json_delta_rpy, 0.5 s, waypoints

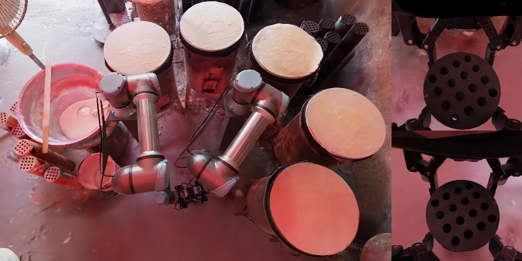R -411 -61 289, -11 41 -90, 97 26 0, 80. L -429 8 290, 10 -41 -91, -97 -25 1, 84. Camera -571 -51 1834, 37 -1 -93, -3 -100 0

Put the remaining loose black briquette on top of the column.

{"right": {"position": {"x": -2.7, "y": -3.9, "z": -5.3}, "rotation": {"roll": 0.0, "pitch": -0.4, "yaw": 0.1}, "grip": 0.69}, "left": {"position": {"x": -1.7, "y": -7.1, "z": -4.3}, "rotation": {"roll": 0.0, "pitch": -0.3, "yaw": 0.6}, "grip": 0.68}}
